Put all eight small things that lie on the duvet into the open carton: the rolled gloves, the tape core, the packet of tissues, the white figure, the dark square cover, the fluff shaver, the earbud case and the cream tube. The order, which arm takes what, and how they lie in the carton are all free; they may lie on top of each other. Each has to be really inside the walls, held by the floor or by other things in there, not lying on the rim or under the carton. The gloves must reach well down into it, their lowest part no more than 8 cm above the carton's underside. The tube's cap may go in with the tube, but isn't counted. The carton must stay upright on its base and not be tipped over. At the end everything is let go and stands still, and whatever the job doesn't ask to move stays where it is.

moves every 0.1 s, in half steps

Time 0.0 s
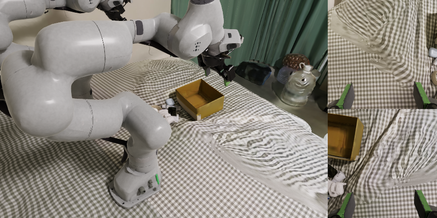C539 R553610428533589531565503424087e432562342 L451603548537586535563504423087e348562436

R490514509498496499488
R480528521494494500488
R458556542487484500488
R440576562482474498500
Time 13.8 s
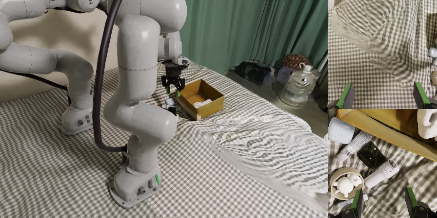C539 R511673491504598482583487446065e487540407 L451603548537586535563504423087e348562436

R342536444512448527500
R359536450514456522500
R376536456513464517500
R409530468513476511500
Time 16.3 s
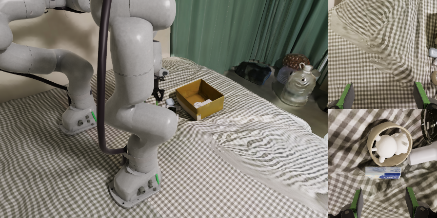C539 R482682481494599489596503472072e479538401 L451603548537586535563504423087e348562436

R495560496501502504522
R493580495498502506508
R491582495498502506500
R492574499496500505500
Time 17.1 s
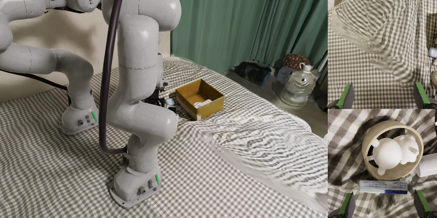C539 R481696479491599490595506470087e484541411 L451603548537586535563504423087e348562436

R497540503
R497532503
R499522504
R500518506
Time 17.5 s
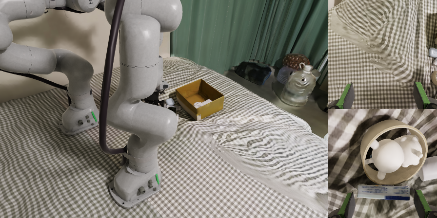C539 R481698479490599490595506470087e485542414 L451603548537586535563504423087e348562436

R500516506
R500516506
R500514506
R498512506
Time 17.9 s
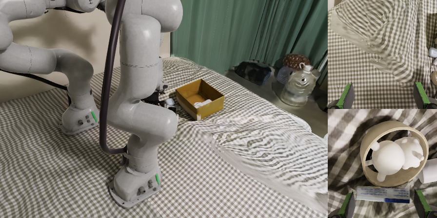C539 R481699479491599489596506472087e485543415 L451603548537586535563504423087e348562436

R498508506
R499504504
hold
hold
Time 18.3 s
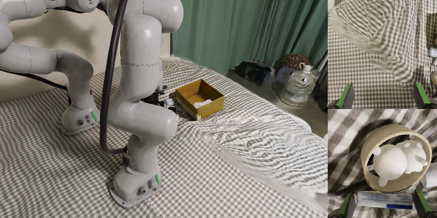C539 R481701480491599488596505472087e486544417 L451603548537586535563504423087e348562436

R501496498
R501496498
R501496498
R501496498
R501496498
R501496498
R501496498
R501496498500500500460
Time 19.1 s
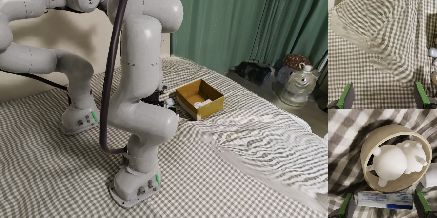C539 R481701480491599488596505471087e486544417 L451603548537586535563504423087e348562436

R501496498500500500460
R501496498500500500460
R501496498500500500460
R501496498500500500460
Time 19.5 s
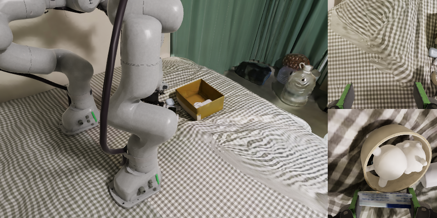C539 R481701480491599488596505471068e486544417 L451603548537586535563504423087e348562436

R501494498500500500460
R504482501500500500460
R506470502
R522448510500502500490
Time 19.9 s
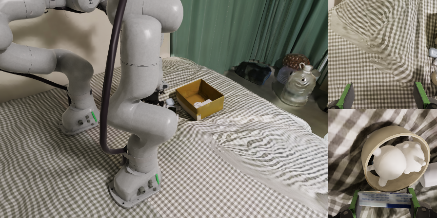C539 R481699480492599489596505471068e485543416 L451603548537586535563504423087e348562436

R539430516500504500490
R570410529501512498490
R597400538503520497490
R616394545506528496490
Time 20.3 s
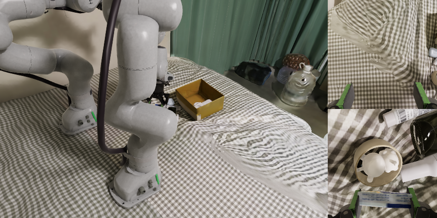C539 R491688486494599492594503465068e484540408 L451603548537586535563504423087e348562436

R623394548508534494490
R626400551508540494490
R627408553508544494490
R633422555508548494490
